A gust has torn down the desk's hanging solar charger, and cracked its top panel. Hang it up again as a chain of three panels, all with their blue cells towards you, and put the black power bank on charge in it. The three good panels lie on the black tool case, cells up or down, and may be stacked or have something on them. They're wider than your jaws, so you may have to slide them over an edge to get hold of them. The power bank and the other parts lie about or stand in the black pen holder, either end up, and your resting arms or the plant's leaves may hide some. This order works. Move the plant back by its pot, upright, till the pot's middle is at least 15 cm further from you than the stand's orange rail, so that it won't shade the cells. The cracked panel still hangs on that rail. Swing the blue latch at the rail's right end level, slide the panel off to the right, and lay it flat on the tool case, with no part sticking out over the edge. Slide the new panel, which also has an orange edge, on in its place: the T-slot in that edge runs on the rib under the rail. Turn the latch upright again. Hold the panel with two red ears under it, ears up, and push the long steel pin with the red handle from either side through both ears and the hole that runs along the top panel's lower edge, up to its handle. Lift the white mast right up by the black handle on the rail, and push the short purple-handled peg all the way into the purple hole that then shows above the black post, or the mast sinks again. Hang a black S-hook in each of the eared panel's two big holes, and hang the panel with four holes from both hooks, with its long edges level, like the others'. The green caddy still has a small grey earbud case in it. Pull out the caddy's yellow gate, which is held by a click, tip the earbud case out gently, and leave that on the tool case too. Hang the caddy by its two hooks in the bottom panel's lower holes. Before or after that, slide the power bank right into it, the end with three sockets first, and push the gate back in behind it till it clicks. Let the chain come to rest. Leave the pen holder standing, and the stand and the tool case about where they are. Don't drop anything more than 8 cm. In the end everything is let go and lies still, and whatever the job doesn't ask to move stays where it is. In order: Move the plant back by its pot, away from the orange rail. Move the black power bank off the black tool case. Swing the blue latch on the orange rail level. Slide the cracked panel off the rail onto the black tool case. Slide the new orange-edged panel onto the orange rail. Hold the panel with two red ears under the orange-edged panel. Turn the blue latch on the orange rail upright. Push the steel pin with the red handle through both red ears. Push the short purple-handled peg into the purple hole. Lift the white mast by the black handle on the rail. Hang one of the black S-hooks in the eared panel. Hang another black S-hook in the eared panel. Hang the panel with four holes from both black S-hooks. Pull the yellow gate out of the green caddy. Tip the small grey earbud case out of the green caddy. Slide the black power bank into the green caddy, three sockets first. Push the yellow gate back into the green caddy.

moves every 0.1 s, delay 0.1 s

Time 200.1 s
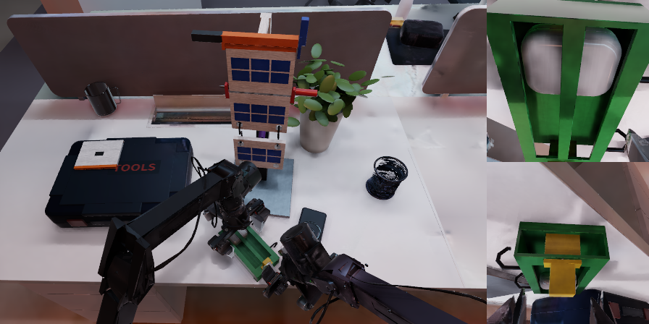C552 R513686316459582540429499430048 L496693331516597480570503571087

R498508502 L502505502
R498509502 L502505502
R497510502 L503506501
R497509502 L502507501
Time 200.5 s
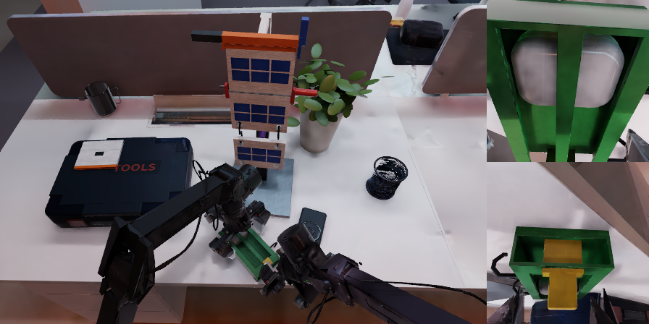C552 R512689317459582541429499430048 L497696331516597480570502571087

R498509502 L502507501
R499508501 L502505501
R500505500 L502503502
R501504499 L501501502
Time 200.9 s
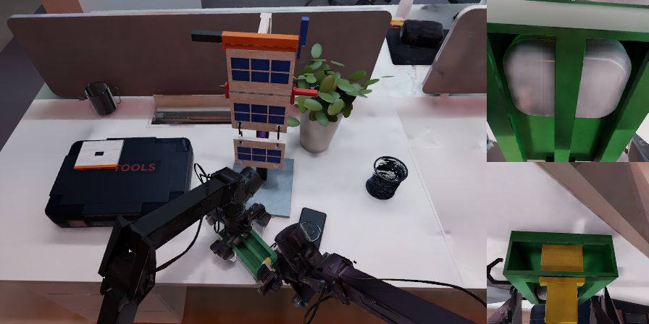C552 R511691318459582541429499430048 L497698330517597481570502571087

R501504499 L501500502
R501504499 L501500502
R501504499
R501502499
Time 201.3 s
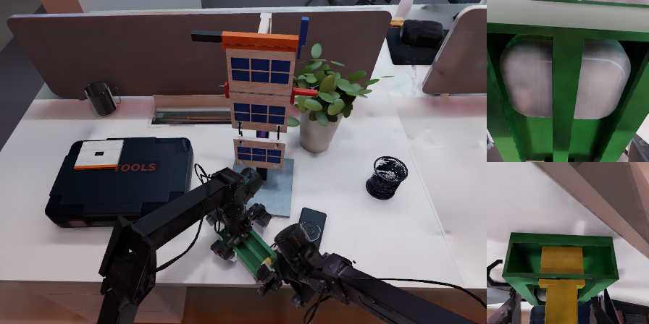C552 R511691318459582541429499430048 L497698330517597481570502571087

hold
R501501500499500500460 L500500500500501500460
R501501500499500500460 L500500500500500500460
R500501499500500500467 L500500500500500500460
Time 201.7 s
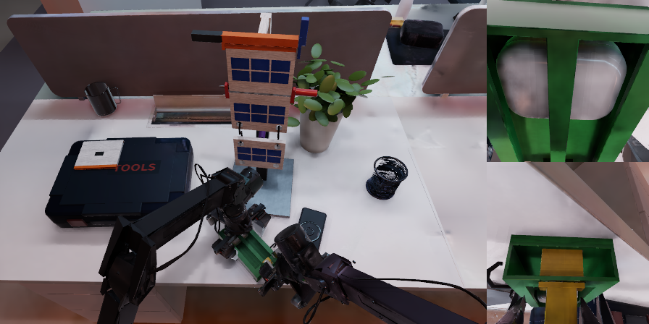C552 R511691318458582540429498429027 L498698331517597481570501571080

R503501502501502499481 L500500500500501500460
R503501502501502499481 L500500500500501500460
R503501502500501499481
R503501502
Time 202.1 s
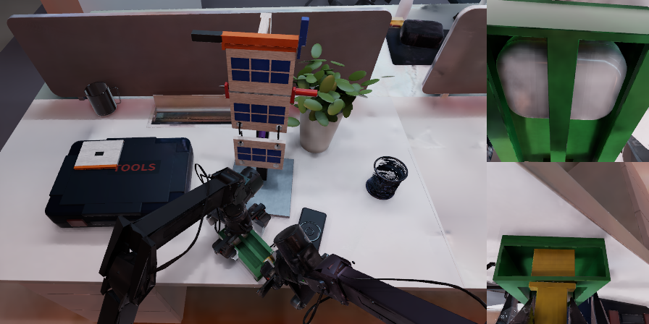C552 R510691318458582539430498429020 L498698331517597482570501571080

R503501502
R503501502
R502501502
R502500502
R502500501
R502501501
R502501501
R502501501
R501500501 L499501499
R501500500 L499502499
R500499500 L499502499
L499502499
R500496500 L499502499
